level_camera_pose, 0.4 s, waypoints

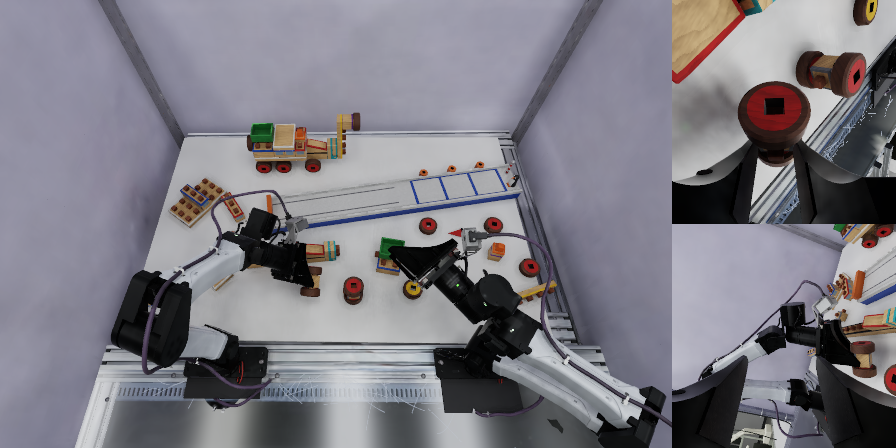R 112 681 335, -65 -10 75, 15 96 26, 65. L -94 891 363, 71 70 7, 67 -64 -38, 31. Camera 960, -2 86 51, 100 2 0
R528670334435490575515596526065 L476723341571570507567436462031

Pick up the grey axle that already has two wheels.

R528670334435491575516596525066 L484717345591541508525463411000
